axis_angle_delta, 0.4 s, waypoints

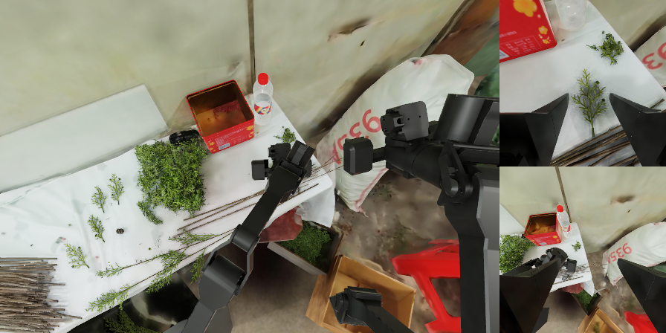R 330 -315 340, 74 -2 -67, -3 -100 0, 86. L 456 -192 30, 60 -14 -79, -22 -97 0, 62. Camera 149 -3 769, 40 -11 -91, -28 -96 0

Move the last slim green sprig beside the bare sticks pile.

right position: 0.0 0.0 0.0; rotation: -0.92 0.11 0.37 0.9
left position: 0.0 0.0 -1.4; rotation: 0.67 0.74 -0.01 0.2; gripper: 6.3
